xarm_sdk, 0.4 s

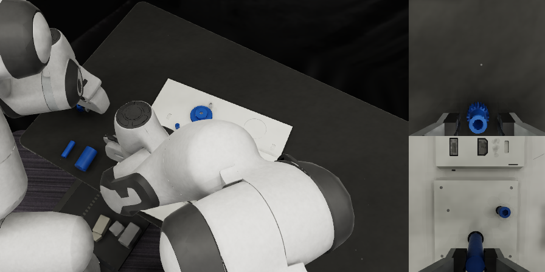R 295 229 59, -3 0 -100, 12 -99 0, 15. L 374 522 26, 0 0 -100, 11 -99 0, 34. Camera 37 -89 1035, 38 23 -89, 52 -86 0
right.set_servo_cartesian([295.5, 229.4, 59.1, -179.9, 1.9, 6.7])
right.set_gripper_position(165)
left.set_servo_cartesian([374.2, 522.4, 26.3, 179.8, 0.1, 6.5])
left.set_gripper_position(372)

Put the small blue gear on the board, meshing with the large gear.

right.set_servo_cartesian([295.5, 228.9, 56.7, -179.8, 2.0, 6.7])
right.set_gripper_position(0)
left.set_servo_cartesian([375.1, 523.0, 26.2, 179.8, -0.4, 6.6])
left.set_gripper_position(0)
